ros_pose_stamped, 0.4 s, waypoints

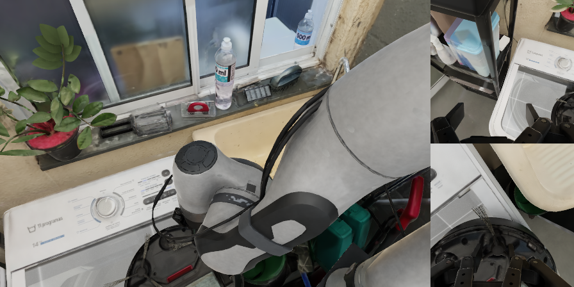R 361 -145 282, 1 -1 -100, -82 -58 -1, 42. L 355 379 613, 52 -1 -86, -1 -100 1, 88. Camera 148 0 994, 46 -40 -79, -66 -75 0
right_pose: {position: {x: 0.3606, y: -0.1447, z: 0.2822}, orientation: {x: 0.888, y: -0.460, z: 0.006, w: 0.000}}
right_gripper: {position: 0.0423}
left_pose: {position: {x: 0.3550, y: 0.3793, z: 0.6127}, orientation: {x: 0.963, y: -0.005, z: 0.269, w: 0.005}}
left_gripper: {position: 0.0884}

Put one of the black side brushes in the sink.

right_pose: {position: {x: 0.3572, y: -0.1449, z: 0.2613}, orientation: {x: 0.886, y: -0.463, z: -0.001, w: -0.002}}
right_gripper: {position: 0.0420}
